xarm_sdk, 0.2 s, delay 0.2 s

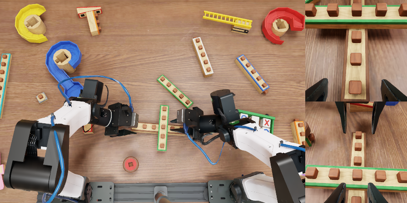R 207 -44 83, 6 86 -51, 100 -6 3, 24. L 220 91 52, -6 -75 -66, -100 8 -1, 56. Camera 26 42 910, 31 -2 -95, -1 -100 2
right.set_servo_cartesian([207.3, -44.3, 83.1, 176.6, -59.2, 89.7])
right.set_gripper_position(217)
left.set_servo_cartesian([220.3, 91.0, 51.9, -179.4, -48.8, -95.2])
left.set_gripper_position(507)

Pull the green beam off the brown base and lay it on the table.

right.set_servo_cartesian([208.4, -39.9, 73.4, 180.1, -57.4, 84.9])
right.set_gripper_position(208)
left.set_servo_cartesian([218.7, 80.3, 39.6, -181.6, -48.4, -93.3])
left.set_gripper_position(501)
